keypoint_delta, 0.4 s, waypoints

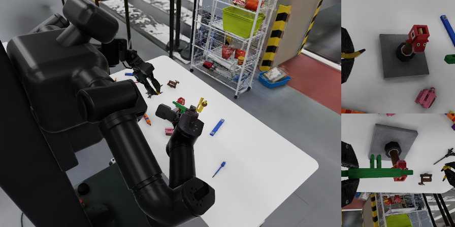R 98 758 808, 13 51 85, 39 -81 43, 16. L -60 803 1006, 49 87 -1, -68 38 -63, 7. Camera 924, 1 69 73, 100 -1 0

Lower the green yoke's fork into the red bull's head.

R476536574538392541513410514 L500500500505497505495503495
